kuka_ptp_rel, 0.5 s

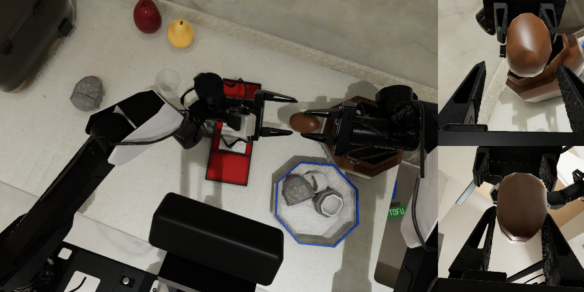R joints 9 135 -120 58 79 49, 424 -108 179, -15 98 -14, -76 -20 -62, 40. L joints -30 144 -84 -75 -52 45, 440 -71 159, 16 -98 13, -75 -21 -63, 65. Camera 156 0 781, 27 8 -96, 32 -95 1

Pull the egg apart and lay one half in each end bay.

R: GRIP(36.6)
L: PTP_REL {A1 -0.89, A2 0.69, A3 -2.55, A4 2.14, A5 0.83, A6 0.36}
L: GRIP(63.8)
